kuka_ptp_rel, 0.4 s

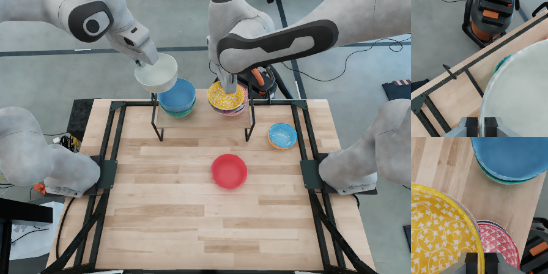R joints -16 6 -11 -118 7 119 -2, 259 -50 321, -11 -2 -99, 96 25 -11, 6. L joints 31 -21 15 -142 -3 124 39, 318 241 361, -6 -12 -99, -56 -82 13, 6. Camera -244 2 920, 43 1 -90, -1 -100 -2

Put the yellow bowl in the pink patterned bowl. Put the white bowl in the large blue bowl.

R: PTP_REL {A1 -2.68, A2 2.22, A3 -1.74, A4 0.83, A5 0.26, A6 1.04, A7 -3.97}
R: GRIP(0.0)
L: PTP_REL {A1 -1.92, A2 4.01, A3 -1.66, A4 1.62, A5 -1.59, A6 2.48, A7 -2.93}
L: GRIP(0.0)
